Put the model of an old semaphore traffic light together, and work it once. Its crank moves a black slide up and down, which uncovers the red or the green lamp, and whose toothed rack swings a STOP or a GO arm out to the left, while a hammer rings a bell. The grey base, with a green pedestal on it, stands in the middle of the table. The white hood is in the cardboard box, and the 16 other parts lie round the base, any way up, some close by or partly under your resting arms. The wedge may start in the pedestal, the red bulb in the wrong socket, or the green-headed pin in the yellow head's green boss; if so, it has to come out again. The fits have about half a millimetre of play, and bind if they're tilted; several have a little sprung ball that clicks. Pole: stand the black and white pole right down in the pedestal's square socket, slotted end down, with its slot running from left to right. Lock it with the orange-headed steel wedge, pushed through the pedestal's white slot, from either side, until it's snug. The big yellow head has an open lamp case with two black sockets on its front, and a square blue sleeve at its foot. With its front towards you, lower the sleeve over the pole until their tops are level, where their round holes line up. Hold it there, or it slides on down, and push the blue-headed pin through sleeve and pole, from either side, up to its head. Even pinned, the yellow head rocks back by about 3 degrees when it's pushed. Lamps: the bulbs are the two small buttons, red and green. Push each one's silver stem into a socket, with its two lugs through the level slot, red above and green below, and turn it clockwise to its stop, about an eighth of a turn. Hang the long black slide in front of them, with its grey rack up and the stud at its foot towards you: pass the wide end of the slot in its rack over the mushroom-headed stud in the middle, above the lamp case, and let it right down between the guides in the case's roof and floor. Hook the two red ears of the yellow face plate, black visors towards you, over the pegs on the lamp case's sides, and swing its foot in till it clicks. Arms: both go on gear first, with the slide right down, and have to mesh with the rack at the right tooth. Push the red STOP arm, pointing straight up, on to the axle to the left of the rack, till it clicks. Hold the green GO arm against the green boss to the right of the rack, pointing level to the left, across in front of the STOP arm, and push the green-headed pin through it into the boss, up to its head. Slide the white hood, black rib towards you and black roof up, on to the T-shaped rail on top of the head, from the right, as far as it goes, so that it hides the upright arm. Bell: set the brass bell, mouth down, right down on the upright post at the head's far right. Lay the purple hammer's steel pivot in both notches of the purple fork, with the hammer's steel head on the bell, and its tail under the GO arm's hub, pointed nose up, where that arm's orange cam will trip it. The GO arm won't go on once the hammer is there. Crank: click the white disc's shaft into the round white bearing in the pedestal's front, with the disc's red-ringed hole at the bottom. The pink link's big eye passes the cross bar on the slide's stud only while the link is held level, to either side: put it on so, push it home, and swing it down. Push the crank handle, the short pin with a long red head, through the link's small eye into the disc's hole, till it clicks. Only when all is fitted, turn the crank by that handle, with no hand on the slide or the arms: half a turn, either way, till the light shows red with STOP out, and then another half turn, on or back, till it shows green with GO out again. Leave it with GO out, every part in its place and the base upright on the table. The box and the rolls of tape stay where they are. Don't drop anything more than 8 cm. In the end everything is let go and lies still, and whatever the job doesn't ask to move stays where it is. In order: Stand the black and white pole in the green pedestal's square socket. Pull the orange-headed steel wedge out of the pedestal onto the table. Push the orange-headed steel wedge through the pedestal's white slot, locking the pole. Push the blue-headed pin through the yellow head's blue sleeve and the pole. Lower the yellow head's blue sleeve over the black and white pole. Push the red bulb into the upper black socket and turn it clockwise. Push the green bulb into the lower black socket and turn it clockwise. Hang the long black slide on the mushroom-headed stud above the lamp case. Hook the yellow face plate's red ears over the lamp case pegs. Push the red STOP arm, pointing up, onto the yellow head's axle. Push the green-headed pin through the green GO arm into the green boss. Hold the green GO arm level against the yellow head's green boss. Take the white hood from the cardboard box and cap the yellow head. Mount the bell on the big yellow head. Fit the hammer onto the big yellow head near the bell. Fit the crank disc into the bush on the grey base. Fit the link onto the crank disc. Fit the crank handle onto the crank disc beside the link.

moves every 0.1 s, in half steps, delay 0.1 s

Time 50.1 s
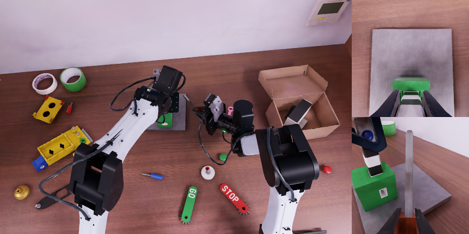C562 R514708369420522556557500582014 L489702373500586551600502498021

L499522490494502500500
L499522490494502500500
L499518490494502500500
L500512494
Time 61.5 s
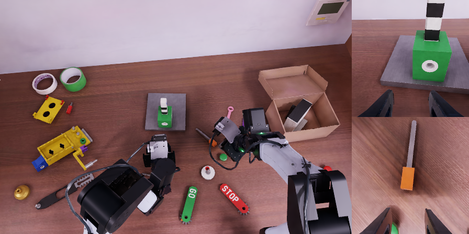C562 R538718341458584536565500576032 L483715346491524597600500509033

hold
hold
R488508501500508500500
R478518503500516500500
R476536501496518500500
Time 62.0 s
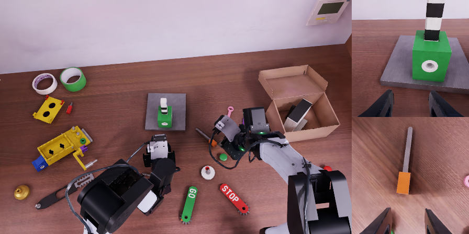C562 R537716344458581541566497575032 L483715346491524597600500509033

R477556489488518497500
R489564477482514495500
R498564468478512495500
R502556466480508495500
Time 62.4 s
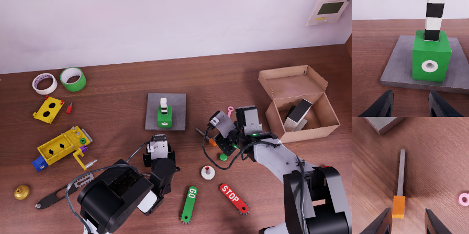C562 R533717347459580545570496571032 L483715346491524597600500509033

R502548468484506495500
R500548468484504495500
R498552470484504495500
R497548480486502495500
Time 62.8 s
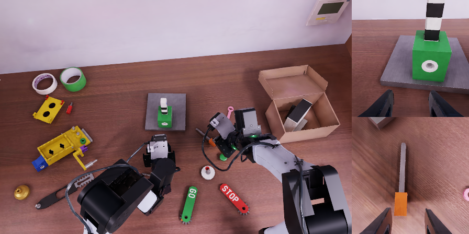C562 R533721345461582542571498570032 L483715346491524597600500509033

R496536494492502498500
R494530500
R494524498
R494524496
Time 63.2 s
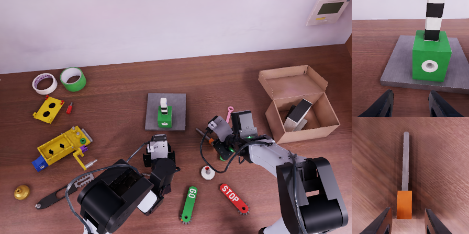C562 R533725345461582541572499570032 L483715346491524597600500509033

R494524498
R494526498
R494526498
R494524500
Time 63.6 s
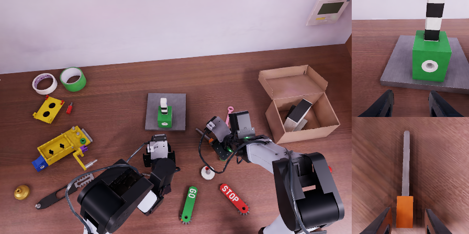C562 R532727346461583541572499570032 L483715346491524597600500509033

R496518498
R498514496
R498508498
R498508498
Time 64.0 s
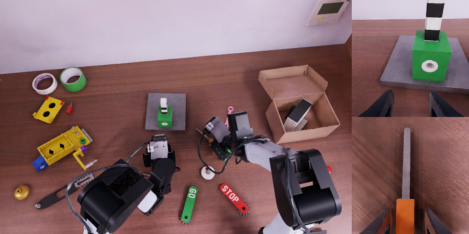C562 R531729346462583540572499569032 L483715346491524597600500509033

R498508498
R498508496
R498506498
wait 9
R500502498500500498468
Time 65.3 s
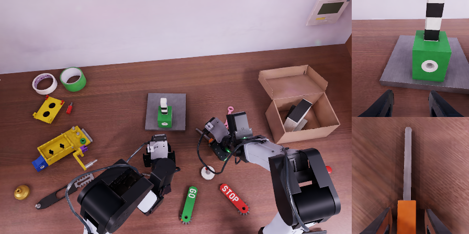C562 R531729346462583540572499569032 L483715346491524597600500509033

R500502498500500498468
R502502498498500500488
R502502498498500500488
R502502498498500500488
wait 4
R502496500
R502490500
R502472502
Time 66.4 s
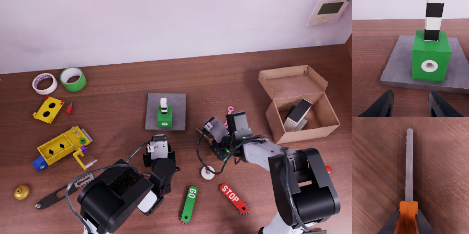C562 R530729346461583540572500570013 L483715346491524597600500509033

R502456502
R501440510506496500490
R501428524510490503490
R491432556516470507490
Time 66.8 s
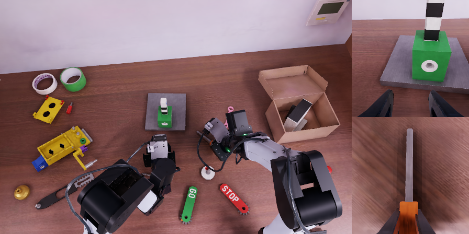C562 R531727343463587533571504570014 L483715346491524597600500509033

R479436583523450511490
R470452604525430518490
R464472596523416517490
R458474596525410522490
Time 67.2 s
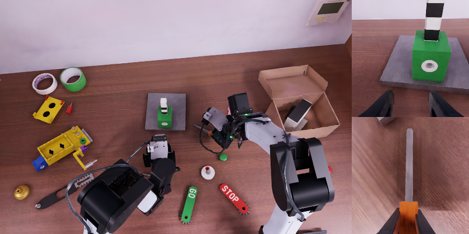C562 R529725353454586520551507586014 L483715346491524597600500509033

R454468599529408524490
R444462589533422524490
R435462574533436522490
R435458548529458522490
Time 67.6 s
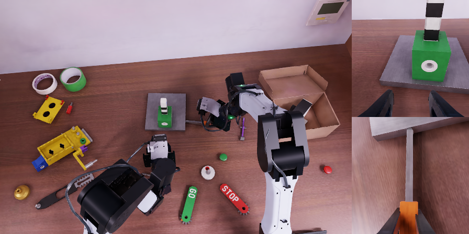C562 R526727365446584502517509598013 L483715346491524597600500509033

R426456532525470524490
R427452518518480525490
R427452516516484525490
R427452514514484525490
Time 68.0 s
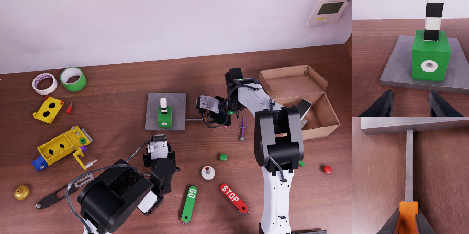C562 R527727367447585502510504599013 L483715346491524597600500509033

R427452512514486527490
R427452512514486527490
R427452512512486527490
R427452510512486527490
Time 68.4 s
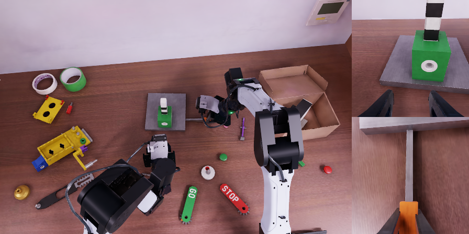C562 R527727367447585502510504599014 L483715346491524597600500509033

R427452510512486527490
R445464509509490521490
R482488503504496506490
R498498500500500500490
R496498500
R494494504
R494494504
R494494504
R494494504
R494494504
R494494504
R494494502
R494494502
R494494502
R496494502
R496494502
R496494502
R496494502
R496494502
R496494502
R496494502
R496494502
R496494502
R496494502
R496496502
R496496502
R498496502
R498496502
R498496502
R498496502
R492492502502498502490
R488490503502498504490
R482488503504496506490
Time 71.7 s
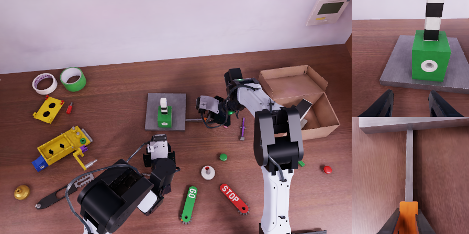C562 R527728367448585502510504599014 L483715346491524597600500509033

R476484503504496508490
R470480504503496512490
R464476504505494514490
R458474505505494516490
R454470505505492518490
R448466505505492520490
R441464506507490522490
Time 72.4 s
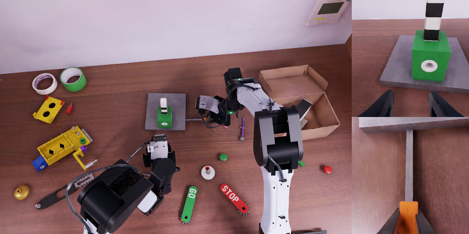C562 R527728367449586502510504599014 L483715346491524597600500509033

R436460506507490524490
R430458506506488528490
R423456507506488530490
R420454505506488532490
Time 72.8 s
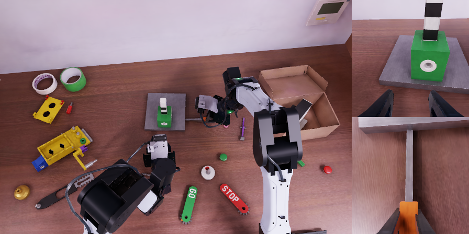C562 R526727368450586502509503600014 L483715346491524597600500509033

R424458503506488532490
R424462501504490532490
R424462501504490532490
R426462501504490532490
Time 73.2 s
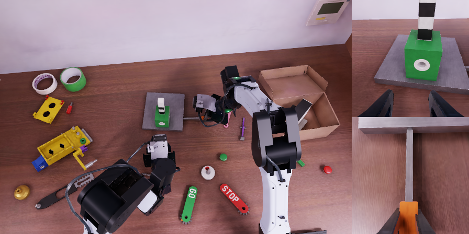C562 R524726368449586502508502600014 L483715346491524597600500509033

R428464502504490530490
R430464500504490530490
R432464500504490530490
R434464500504490530490
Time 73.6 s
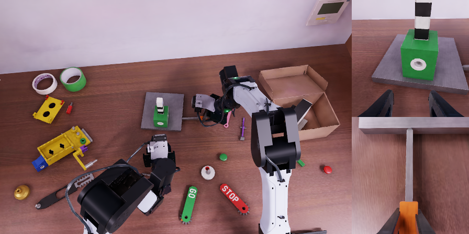C562 R523726368448586502508502600014 L483715346491524597600500509033

R434466500502490530490
R434466500502490530490
R434464502504490530490
R432466502504490530490
R432466502504490530490
R428466502502490530490
R426466501502490530490
R426466501504490530490
R426468499502490528490
R430470498502490528490
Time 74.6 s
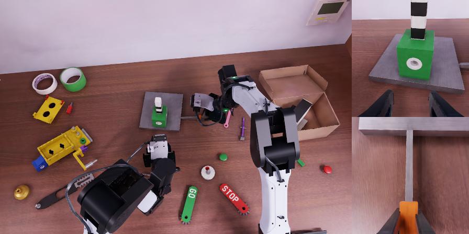C562 R522725369448585503508501600014 L483715346491524597600500509033

R434472498502492528490
R436472498502492528490
R438472496502490528490
R444476493501492524490
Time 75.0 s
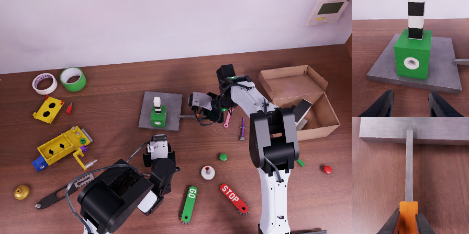C562 R513722369440580502503500600014 L483715346491524597600500509033

R496494500498500508490
R529506512498508498490
R533506514500508498490
R531508514500506496490
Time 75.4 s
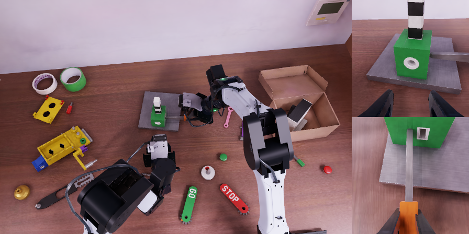C562 R508720367435576499500501600014 L483715346491524597600500509033

R527510510500506494490
R520510507500504494490
R510510503500502494490
R508510500500500494490
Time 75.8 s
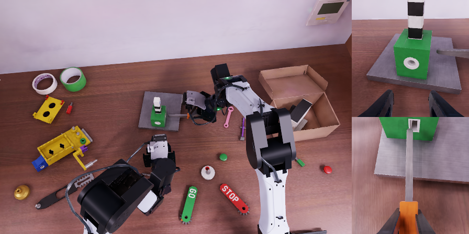C562 R511720368435576501503501600014 L483715346491524597600500509033

R506508500
R504508498
R502506498
R502504498
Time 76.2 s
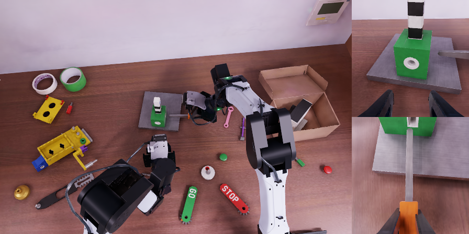C562 R511721368437577502503501600014 L483715346491524597600500509033

R500504498
R500504498
hold
hold
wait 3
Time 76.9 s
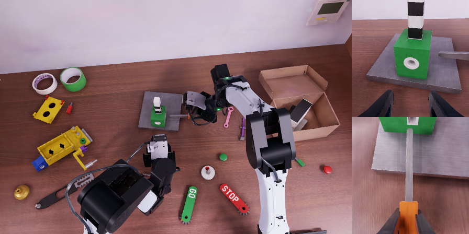C562 R512721369437578502503500600014 L483715346491524597600500509033

hold
R496500498500504500490
R494500498500506500490
R490500493498510500490
R489502485494514498490
R489496485494514498490
R489486487498512498490
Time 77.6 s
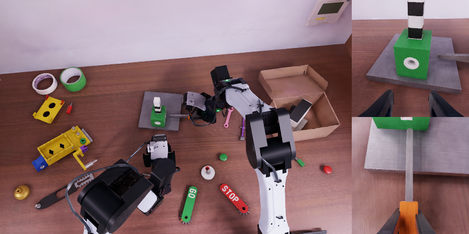C562 R512724369438578504508502600014 L483715346491524597600500509033

R487478489500508500490
R485474489
R484468493
R486466493
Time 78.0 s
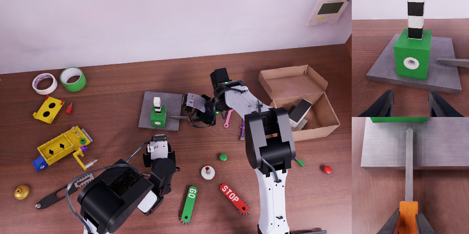C562 R512726369438579504511504599014 L483715346491524597600500509033

R486468493
R488470495
R492478500
R498490500
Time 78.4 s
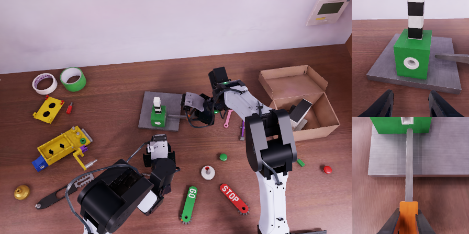C562 R510721368438578506511501599014 L483715346491524597600500509033

hold
R500504498
hold
hold
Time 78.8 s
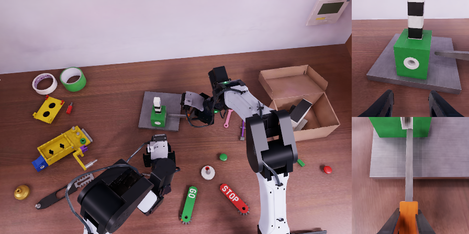C562 R510721368438578506512501599014 L483715346491524597600500509033

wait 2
R496500500
R494500500
R490500499
R488500499
R490500499502500500490
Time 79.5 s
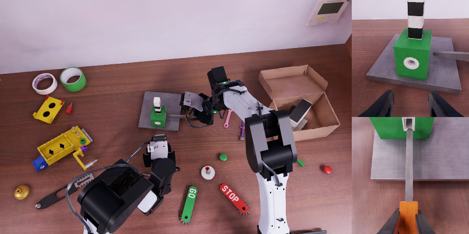C562 R509721368438578506511501599014 L483715346491524597600500509033

R492498500
R496500500
hold
R500496502
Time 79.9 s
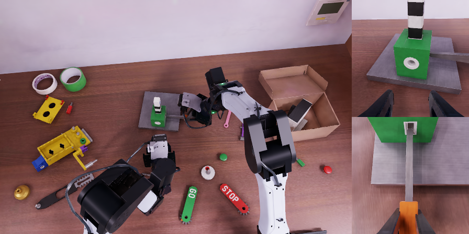C562 R508722367438578506511501599014 L483715346491524597600500509033

R500496502
R500496502
hold
R498496502
R500496502
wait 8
R496498502
R492498502
R488498503
R488498503
R490498503
R492496504
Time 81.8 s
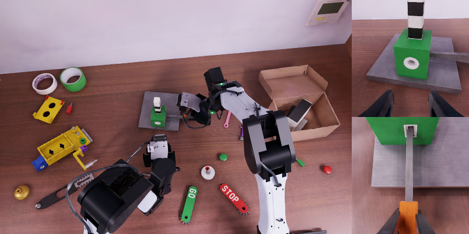C562 R507721367438579507512501599014 L483715346491524597600500509033

R492496504
R492496504
R492496504
R494496504
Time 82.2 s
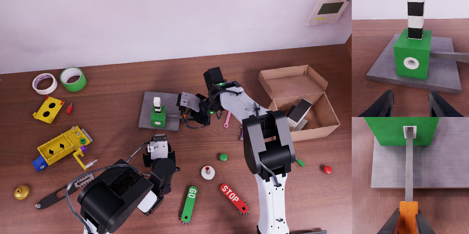C562 R507721368439579507512501599014 L483715346491524597600500509033

R498500502
R500502502
R494502502
R486502503
R476504503
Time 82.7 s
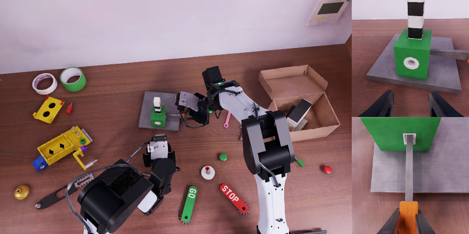C562 R505720368438578507511500599014 L483715346491524597600500509033

R466504504
R460504506
R456506505
R456506505
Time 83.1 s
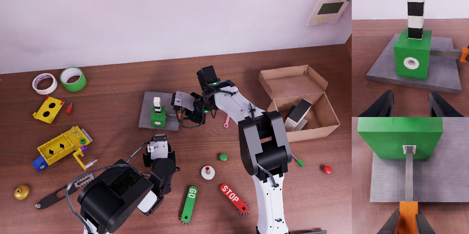C562 R502720368441580508512499599014 L483715346491524597600500509033

R460504506498498506490
R464504506498498506490
R466504506498498506490
R466502504498498508490
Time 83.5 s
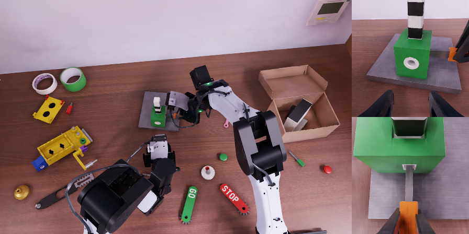C562 R498721369441581508512498599014 L483715346491524597600500509033

R468502504498498508490
R470500502498498508490
R472498502497498510490
R476498501497498510490
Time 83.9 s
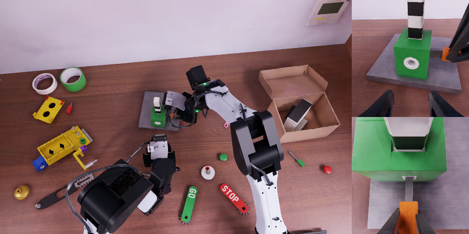C562 R496721369441581508512499599014 L483715346491524597600500509033

R478498501497496510490
R478498501499496510490
R478498503499496510490
R478498501497496510490
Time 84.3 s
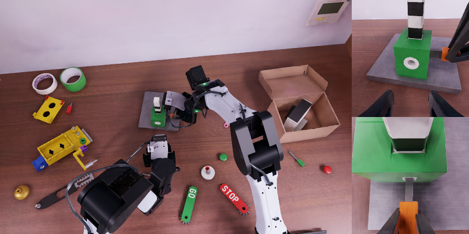C562 R495721369441580508512499599014 L483715346491524597600500509033

R480498501498496508490
R486498499500498506490
R490498499
R490498499
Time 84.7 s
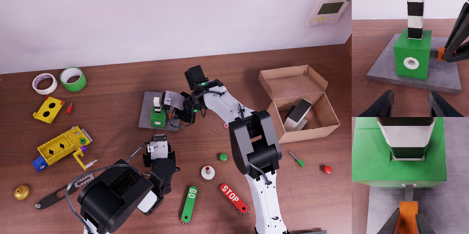C562 R494721369440580507512500599014 L483715346491524597600500509033

R496498502500500504514 L484490497502504498500
R500500502500500502513 L470482496502506498500
R502500502500500500510 L451466489502514498500
R516516497496504494500 L434444490506520498500
R518516497496504492500 L444438491510522497500
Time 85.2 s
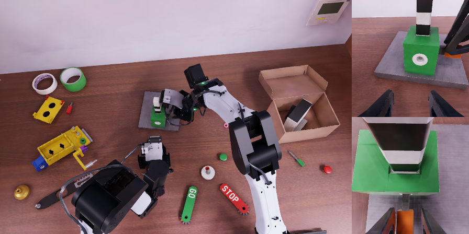C562 R492719370437577508511499599025 L476713344495524597600498506033

R518516497496504492500 L453442487508526498500
R518516497496504492500 L453446483506530500500
R518516497496504492500 L453444485508530500500
R520514497496504492500 L455446483508532500500
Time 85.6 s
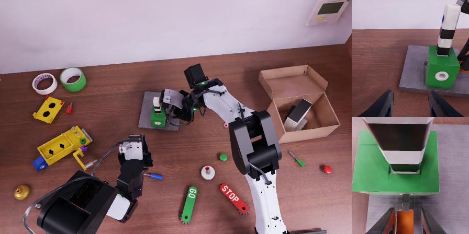C562 R492719370437577508511499599025 L464703343503520598600495498033

R522510497496504492500 L455452479506536502500
R522506497498502492500 L459452477506534500500
R526498502500502494500 L463446476508538500500
R530490502502502494500 L464446474508540500500
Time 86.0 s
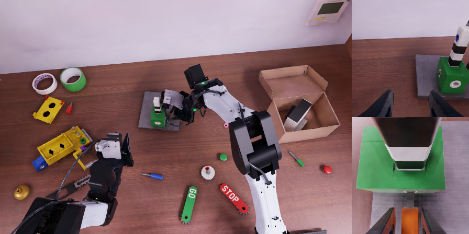C562 R493719369438578506511501599025 L453696341514519597599493487033

R530482504504502494500 L466448474510538501500
R536472504504502496500 L470446472510540501500
R542460505506502496500 L470444472510540501500
R544452507508502496500 L469434478516538501500
